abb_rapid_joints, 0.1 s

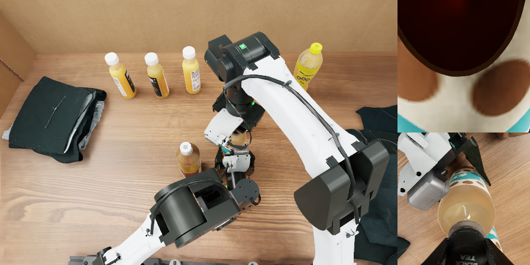R joints 32 122 123 -92 0 -114, 343 -43 195, -1 -1 -100, 58 81 -1, 29. L joints -60 139 50 80 -64 -5, 352 -41 56, 99 9 -6, 9 -100 -4, 68. Camera 49 8 752, 44 7 -89, 4 -100 -6
T_ROB_R: MoveAbsJ [32.1,121.6,123.3,-91.9,-0.1,-113.5], vmax, fine, tool0;
T_ROB_R: g_MoveTo 28.8;
T_ROB_L: MoveAbsJ [-59.9,138.8,50.2,80.4,-64.1,-5.0], vmax, fine, tool0;
T_ROB_L: g_MoveTo 67.6;

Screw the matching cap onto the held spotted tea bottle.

T_ROB_R: MoveAbsJ [32.0,121.5,121.5,-91.2,-0.3,-113.1], vmax, fine, tool0;
T_ROB_R: g_MoveTo 18.2;
T_ROB_L: MoveAbsJ [-59.8,137.6,50.1,81.0,-64.2,-4.5], vmax, fine, tool0;
T_ROB_L: g_MoveTo 70.0;
